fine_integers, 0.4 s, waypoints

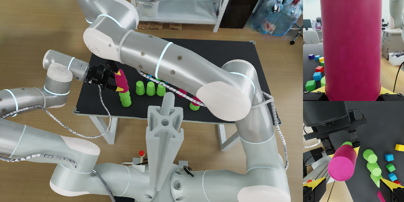R 464 221 315, -3 -8 -100, 94 -35 0, 72. L 454 240 185, -10 -94 -34, -100 10 1, 53. Camera -90 49 962, 50 3 -86, 6 -100 0
46444,22077,31457,25402,17608,-1176,7200,45391,23992,18486,13715,-15095,9613,5340

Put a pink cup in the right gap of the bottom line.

45381,23782,31177,25216,17791,-1380,7222,45391,23992,18486,13721,-15086,9611,4757
